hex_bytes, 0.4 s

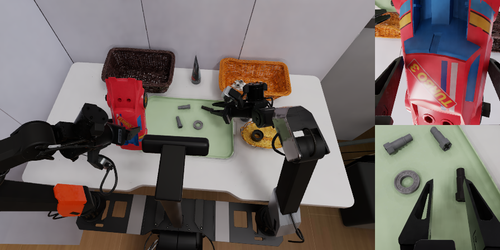R 107 728 485, -80 47 37, 42 2 91, 31. L -185 575 321, 37 67 65, -92 17 35, 90. Camera 799, 0 87 49, 100 -1 0

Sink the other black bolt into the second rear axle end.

77E84281F7D77DA805AC9800800800800800800777
